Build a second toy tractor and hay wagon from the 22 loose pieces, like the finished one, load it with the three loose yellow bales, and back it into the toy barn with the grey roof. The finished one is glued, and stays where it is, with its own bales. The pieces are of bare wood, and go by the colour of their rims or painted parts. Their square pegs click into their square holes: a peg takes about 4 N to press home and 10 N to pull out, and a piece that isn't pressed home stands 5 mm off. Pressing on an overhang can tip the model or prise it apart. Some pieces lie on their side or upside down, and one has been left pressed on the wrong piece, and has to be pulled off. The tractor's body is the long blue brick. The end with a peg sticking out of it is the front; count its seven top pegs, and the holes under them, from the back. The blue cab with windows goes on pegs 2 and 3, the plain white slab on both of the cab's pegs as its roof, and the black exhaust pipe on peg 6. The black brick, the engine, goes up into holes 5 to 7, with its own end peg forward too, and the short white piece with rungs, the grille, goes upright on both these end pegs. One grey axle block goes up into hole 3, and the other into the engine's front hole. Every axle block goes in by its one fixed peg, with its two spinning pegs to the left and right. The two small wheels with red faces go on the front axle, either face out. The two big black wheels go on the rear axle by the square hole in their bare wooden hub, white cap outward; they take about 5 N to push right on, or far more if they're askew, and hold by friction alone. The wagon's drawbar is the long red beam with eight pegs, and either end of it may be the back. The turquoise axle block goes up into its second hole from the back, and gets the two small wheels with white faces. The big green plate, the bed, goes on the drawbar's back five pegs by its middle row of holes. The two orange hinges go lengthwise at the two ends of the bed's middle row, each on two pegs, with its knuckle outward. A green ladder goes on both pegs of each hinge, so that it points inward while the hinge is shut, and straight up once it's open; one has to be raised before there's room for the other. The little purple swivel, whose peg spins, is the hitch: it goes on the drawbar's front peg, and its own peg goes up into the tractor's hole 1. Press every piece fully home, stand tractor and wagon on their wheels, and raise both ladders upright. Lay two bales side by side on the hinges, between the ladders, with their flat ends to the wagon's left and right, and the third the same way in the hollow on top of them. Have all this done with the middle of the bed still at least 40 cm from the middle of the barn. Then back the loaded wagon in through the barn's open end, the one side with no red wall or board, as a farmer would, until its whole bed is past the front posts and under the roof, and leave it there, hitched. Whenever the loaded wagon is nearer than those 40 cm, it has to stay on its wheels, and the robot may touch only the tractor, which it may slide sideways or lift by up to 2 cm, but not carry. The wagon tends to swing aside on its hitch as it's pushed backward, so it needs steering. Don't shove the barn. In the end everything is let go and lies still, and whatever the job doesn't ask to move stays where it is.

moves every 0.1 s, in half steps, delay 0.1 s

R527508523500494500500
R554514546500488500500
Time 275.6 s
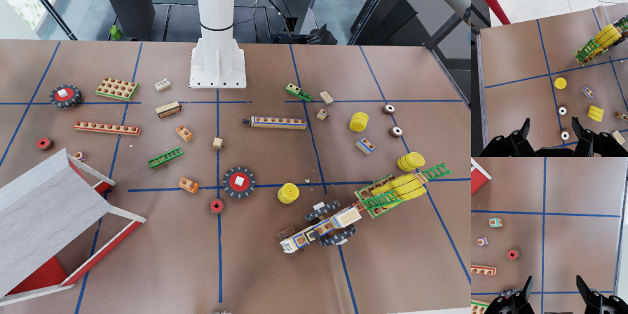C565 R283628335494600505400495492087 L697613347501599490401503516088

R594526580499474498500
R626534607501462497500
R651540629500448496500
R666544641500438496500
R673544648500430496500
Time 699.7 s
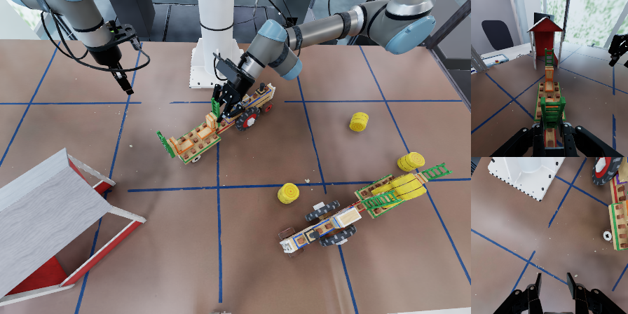C565 R411634378500600500554500416055 L488642354445569453435500576032

hold
hold
L499498498501500497520
L499498498501500497520
L499498498502500499520
L502498499500500500520
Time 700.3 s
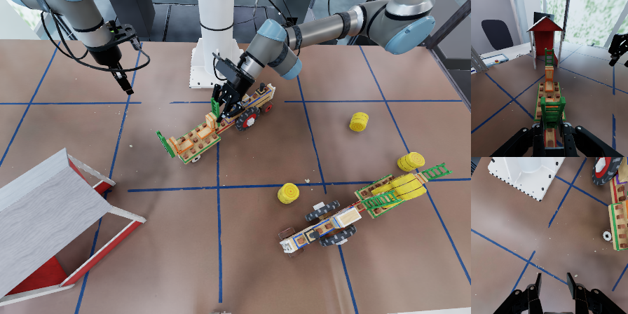C565 R411634378500600500554500416055 L487642354445569453435500576036

L502500499500500500511
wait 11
L525478513
L548452526
L590456488510490494533
L623468447520482490533
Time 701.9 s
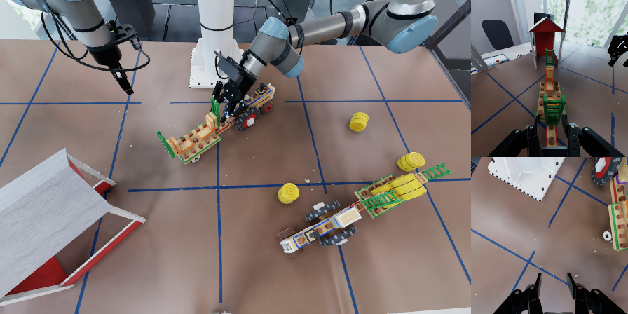C565 R411634378500600500554500416055 L490640355445569453435500576051

L644494398533470481533
L656516362543460475533
L660532343554450470519
L662538330561444466500
L664542326566440462500
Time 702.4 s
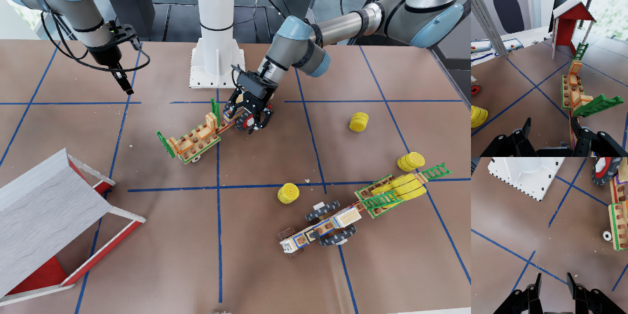C565 R411634378500600500554500416055 L510640341460582459424495565084

L665542323568438461500
L665538323566438462500
L663536324564440463500
L652534334556448469500
L644536343548454474500
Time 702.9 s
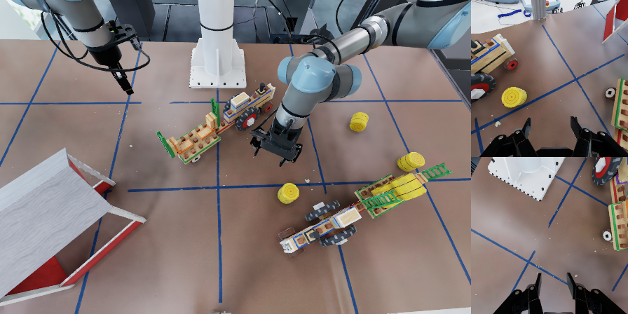C565 R411634378500600500554500416055 L535648314488598482407496537084

L613546376536468482500
L586560404523478488500
L554550439515486493500
L531536463508492497500
L516518480
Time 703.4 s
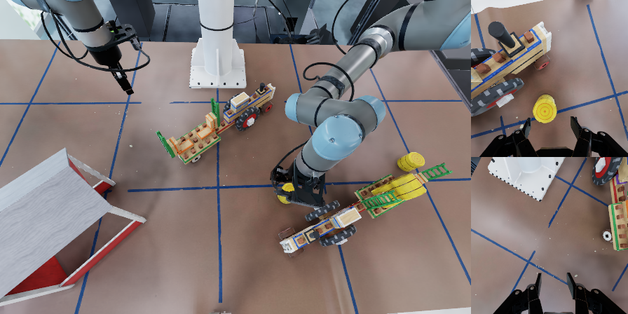C565 R411634378500600500554500416055 L551656297500600499402500520084

L507508488
L501500494
L500498496
L499496498
hold
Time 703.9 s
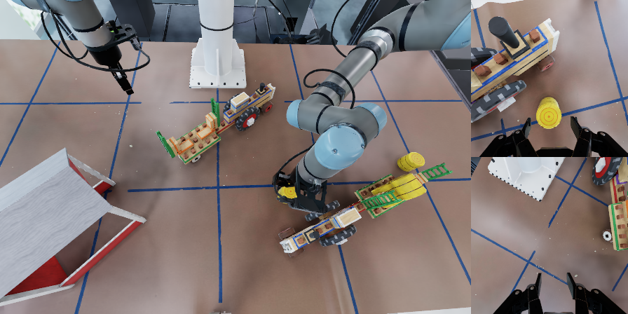C565 R411634378500600500554500416055 L553658295500600500402500519084

hold
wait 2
L503528501500502500487
L507558500498506501487
L507576500498506501487
L505586504
